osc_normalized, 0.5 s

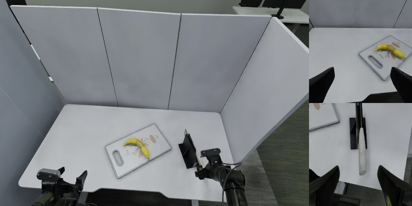R 192 -295 203, 47 7 -88, 25 -97 6, 66. L 111 272 241, 86 -11 -50, -8 -99 8, 100. Camera -96 -65 929, 67 4 -74, 8 -100 2

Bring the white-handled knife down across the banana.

[0.114, -0.005, -0.114, 0.007, 0.159, 0.039, -0.16, 0.000, 0.000, 0.000, 0.000, 0.000, 0.000, -1.00]
